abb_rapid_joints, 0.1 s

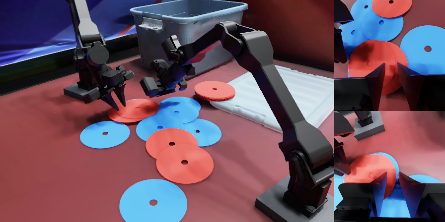R joints -7 140 105 -18 -16 -4, 111 162 44, -12 64 -76, 98 -4 -19, 26. L joints -30 71 23 -15 -18 -14, -29 182 46, 16 -50 -85, -99 -4 -16, 26. Camera -516 -527 499, 62 62 -49, 71 -71 0
T_ROB_R: MoveAbsJ [-7.1,140.1,105.5,-17.9,-16.5,-3.7], vmax, fine, tool0;
T_ROB_R: g_MoveTo 26.2;
T_ROB_L: MoveAbsJ [-30.2,71.0,22.8,-15.5,-18.2,-14.4], vmax, fine, tool0;
T_ROB_L: g_MoveTo 25.9;

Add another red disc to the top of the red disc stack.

T_ROB_R: MoveAbsJ [-7.1,140.3,104.9,-16.9,-16.8,-3.7], vmax, fine, tool0;
T_ROB_R: g_MoveTo 25.7;
T_ROB_L: MoveAbsJ [-30.5,72.0,22.0,-14.0,-18.2,-15.4], vmax, fine, tool0;
T_ROB_L: g_MoveTo 25.5;
